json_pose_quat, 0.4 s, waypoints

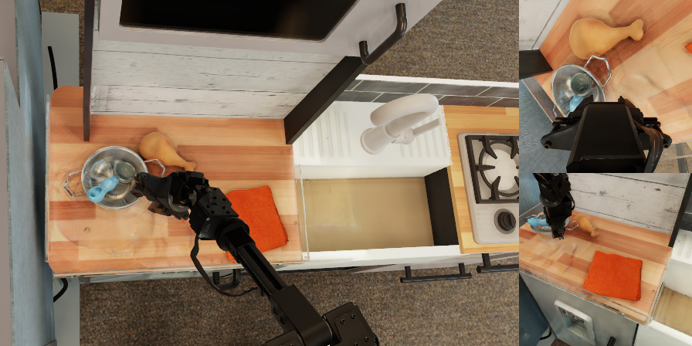R 324 167 183, 23 34 -91, -54 -74 -40, 30. Camera 141 256 1025, 25 -29 -93, -3 -96 29
{"arm": {"position": [0.324, 0.167, 0.183], "rotation": [0.199, -0.930, 0.303, -0.057], "gripper": 0.030}}

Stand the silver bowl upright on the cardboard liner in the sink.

{"arm": {"position": [0.327, 0.174, 0.170], "rotation": [0.197, -0.934, 0.294, -0.053], "gripper": 0.029}}
